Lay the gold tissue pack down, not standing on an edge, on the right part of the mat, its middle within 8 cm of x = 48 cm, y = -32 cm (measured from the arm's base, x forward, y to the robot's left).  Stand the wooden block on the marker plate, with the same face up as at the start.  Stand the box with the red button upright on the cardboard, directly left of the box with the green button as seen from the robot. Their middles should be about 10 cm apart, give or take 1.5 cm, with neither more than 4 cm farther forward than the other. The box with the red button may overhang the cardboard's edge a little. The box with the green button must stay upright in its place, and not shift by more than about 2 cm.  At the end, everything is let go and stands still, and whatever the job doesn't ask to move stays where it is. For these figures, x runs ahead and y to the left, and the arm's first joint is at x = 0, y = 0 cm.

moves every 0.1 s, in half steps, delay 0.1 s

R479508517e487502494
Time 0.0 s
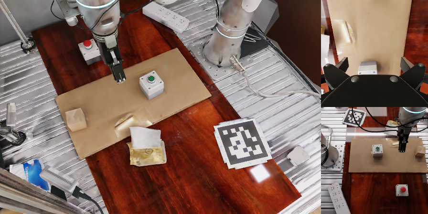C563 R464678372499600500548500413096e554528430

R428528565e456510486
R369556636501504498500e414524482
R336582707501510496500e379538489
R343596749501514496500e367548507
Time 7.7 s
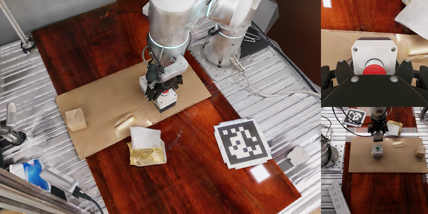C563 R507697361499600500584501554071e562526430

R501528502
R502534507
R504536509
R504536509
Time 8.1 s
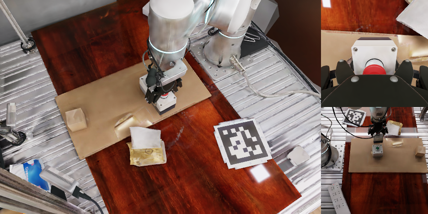C563 R507701361499600499584501554071e560527425

R504538507
R504538507e471510469
R506538510e469510471
R507524510
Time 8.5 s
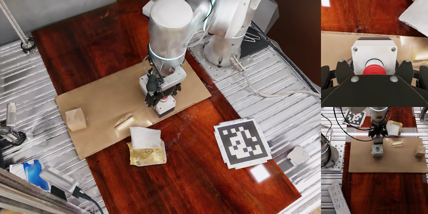C563 R506707361499600499584502554071e556528419

R506516508
R503512503
R501510502501500498526
R503506505501500498526
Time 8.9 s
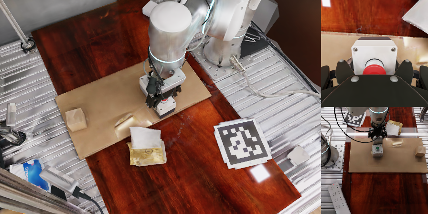C563 R507710361500600500584501555071e553529417

R499502502500500500526
R501500498500500500520
R502500501500500500505
R501502502
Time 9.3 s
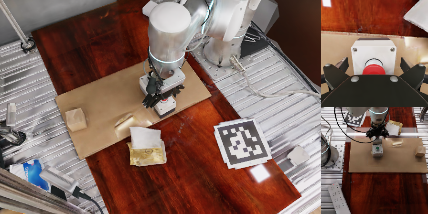C563 R507711361500600500584500555096e553529416

hold
hold
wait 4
R500482500
R500462500
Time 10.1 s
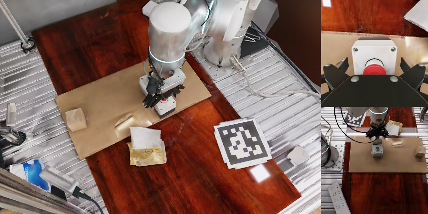C563 R508711363500600501584499555096e555529419

R494426486
R490398476
R480400447495500503500
R473414424493500504500
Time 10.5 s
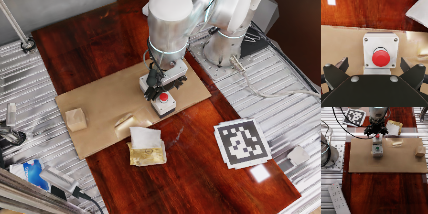C563 R508699364502600503584497554096e560527428

R479450440493500502500
R490478470
R498494493
hold
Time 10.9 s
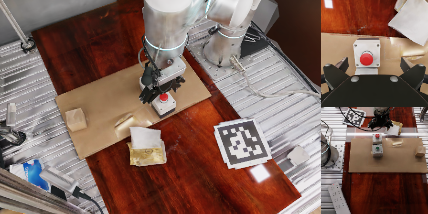C563 R506691355500600500584500555096e562526431

hold
R499498496
R499498496
hold
R498498493499496502500e499500498
R497500482500488500500e493502488
R492506469500478500500e485504473
R486510454500470500500e477506456
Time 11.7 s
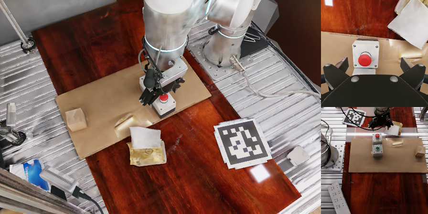C563 R505691353500600500579500562096e561527428

R485514442499460498500e470508444
R482518431499454498500e466512435
R476522423500452500500e465518426
R477526419500448500500e464522419
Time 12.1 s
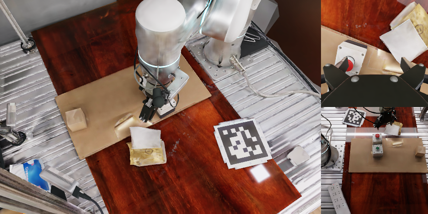C563 R501694340501600500553500585096e555529418

R478532417500446500500e467526418
R477536419500446500500e469530417
R480538424500448500500e473532420
R482538431499454502500e477532427
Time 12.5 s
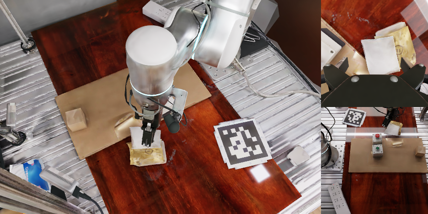C563 R498700325501600500513500599096e550534403

R484536439499460502500e483530435
R489532451502466501500e487528444
R490524462502474501500e489522457
R492514475499486502500e493514473
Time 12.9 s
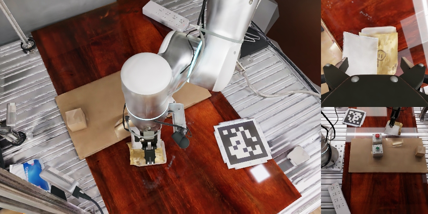C563 R495705316500600500489500599096e547538394

R495508488e497506489
R499504498
hold
hold
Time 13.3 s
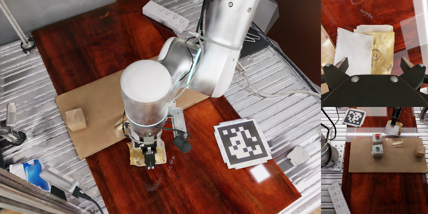C563 R495707314500600500486500599096e546539391

hold
R502510499500498500500
R504522499
R508532502502496499500
R510536507
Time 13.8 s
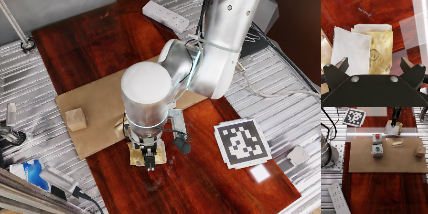C563 R495709314500600500484500599096e546541389

R510536503501496498500
R508526502
R506528508
R502530507
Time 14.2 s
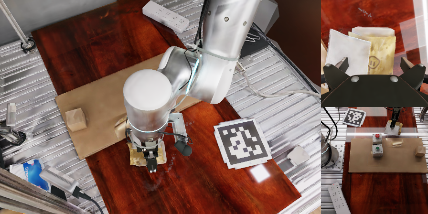C563 R496714313500600499482501598096e544543386

R504536507
R504538509
R504530509
R504522509
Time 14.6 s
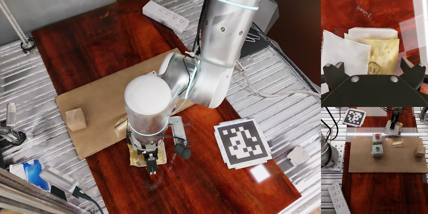C563 R496720313500600499482501598096e543545383

R503514505
R501504504
R501496504
R501490502502500501460
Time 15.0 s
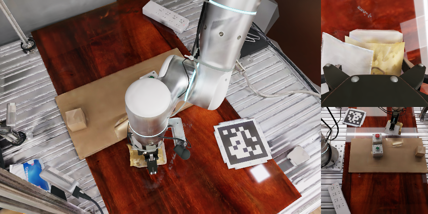C563 R496722314500600500482500598096e543546381

R499488502500500500460
R501488498499500502460
R500488500500500500460
R503492505500498500460
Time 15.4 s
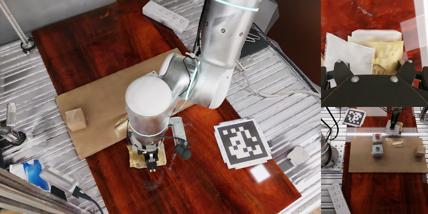C563 R496719313500600500482500598076e543545383

R499488502500500500460
R499474502500500500460
R498462501
R489436511
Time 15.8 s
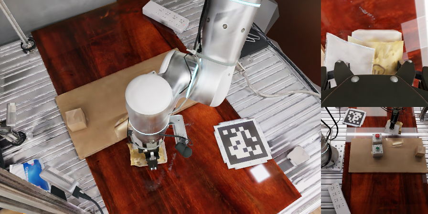C563 R496716315500600501482499598076e545543387

R480420528
R469420545
R463428558
R464440563
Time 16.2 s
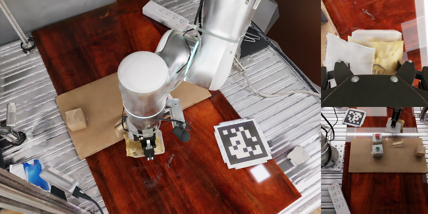C563 R492702322500600500480500598076e547537397

R465444559
R478466533
R490484514
R500498506
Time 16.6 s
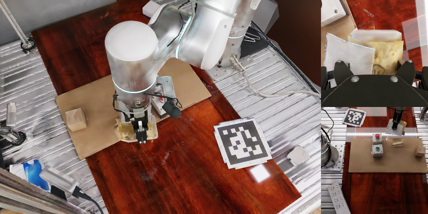C563 R487695329500600500482500598076e549533405

R503500505
hold
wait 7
R490502507500506500490e496502501
R459506528500518500490e485504502
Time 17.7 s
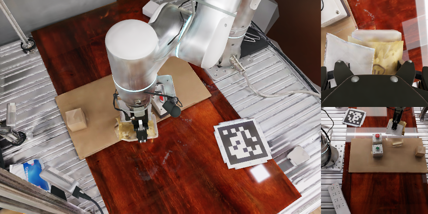C563 R488695330500600500483500598076e548533406

R416510562500534500490e471506506
R377516598500552500490e455510512
R348520634500568500490e442514521
R336524672500578500490e433516531
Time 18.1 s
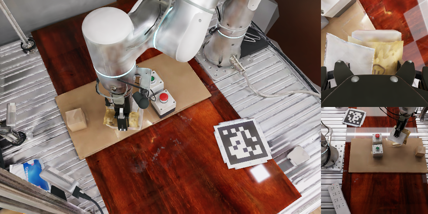C563 R468698346500600500516500599076e541534409

R337528706500584500490e430518543
R347530734500588500490e429520555
R367532753502588501490e430520565
R392530760502586501490e436522573
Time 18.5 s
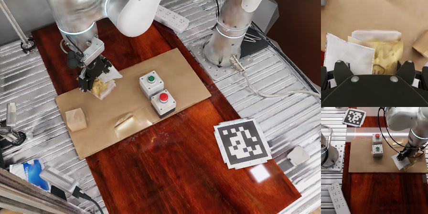C563 R442702382500600500563500577076e531537416

R421530752500580500490e445520578
R447528732500572500490e456520575
R469524701500562500490e467518567
R482518653500546500490e477514554
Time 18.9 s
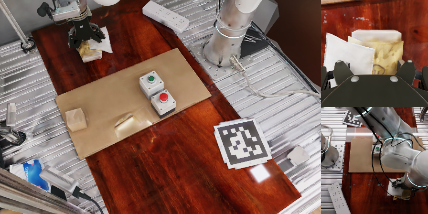C563 R428708432500600500596500529076e521541430

R490512597500526500490e485510533
R493504542500510500490e492506514
R495500509
R496500499
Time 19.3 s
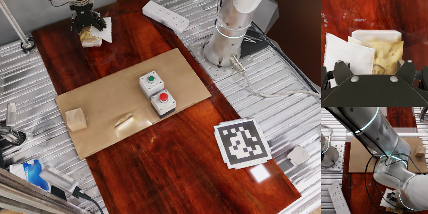C563 R427709444500600500598500518076e519542436

R496500499
R496500499
R496500499
R496500499
R496500499
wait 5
R500512500
R500524500
R504534501
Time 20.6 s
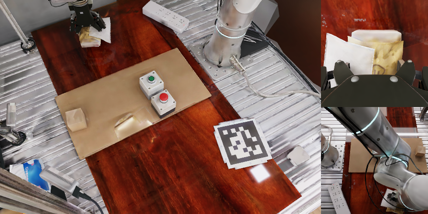C563 R426710443499600500598501518076e518543436

R506536502
R508536502
R508530502
R508522502
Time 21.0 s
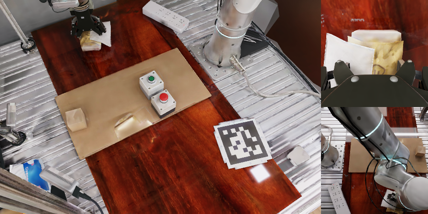C563 R426716443499600500598501518076e514545435

R508516502
R506510502500500500521
R506506502500500500521
R508504502501500498521
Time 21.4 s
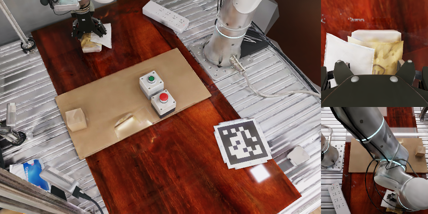C563 R426719443499600500598501518081e513547435

R506502502501500498516
R504502501
hold
hold
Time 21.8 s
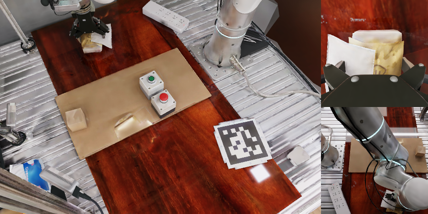C563 R427719444500600500598500518096e513546435

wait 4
R500482500
R500466500
R493432494
R493408490
R484410467
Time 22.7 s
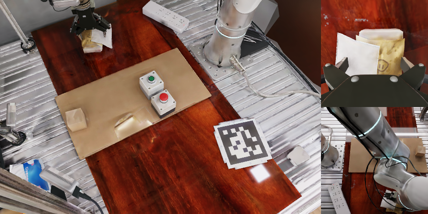C563 R429712444502600501598498518096e517543435

R482424447
R489458457
R493480479
R499494498
